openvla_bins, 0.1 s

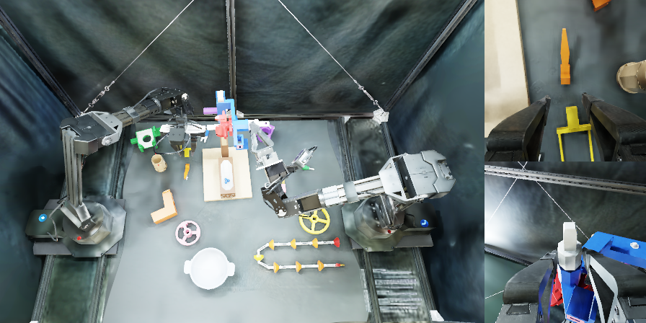R 28 -88 769, -33 -94 3, -5 5 100, 24. L -201 -29 1096, -2 83 55, -100 -2 -1, 34. Camera 1043, 2 -43 -90

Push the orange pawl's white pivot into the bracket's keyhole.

128 128 128 128 128 128 76 128 129 129 128 128 128 142
